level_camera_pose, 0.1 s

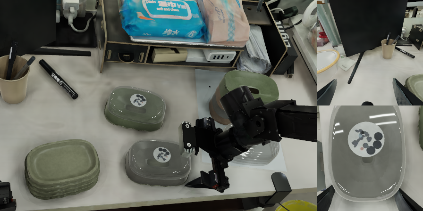R 231 752 455, -51 86 -2, -4 0 100, 87. L -195 629 319, -29 13 95, 96 4 29, 88. Camera 772, 17 76 62, 98 -21 0
R558688364449586498496500600087 L451657330471513595596504529088

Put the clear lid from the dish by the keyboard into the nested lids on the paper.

R554682364448585498494499600088
